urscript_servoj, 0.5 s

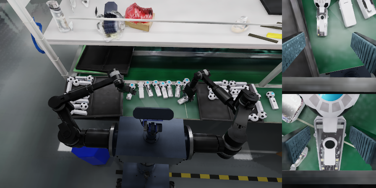R joints -15 58 -55 84 76 84, 522 -343 26, 0 0 -100, -86 -51 0, 64. L joints -4 51 -101 104 -78 128, 462 173 198, 37 -8 -93, -21 -98 0, 72. Camera -199 33 1321, 50 3 -86, 5 -100 -1
servoj([-0.2671, 1.0082, -0.9653, 1.4626, 1.3265, 1.4599]) # right
rq_move(63) # right
servoj([-0.0759, 0.8953, -1.7659, 1.8106, -1.3635, 2.2361]) # left
rq_move(38) # left

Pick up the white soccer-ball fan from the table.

servoj([-0.2706, 1.0118, -0.9613, 1.4615, 1.3236, 1.4579]) # right
rq_move(141) # right
rq_move(29) # left
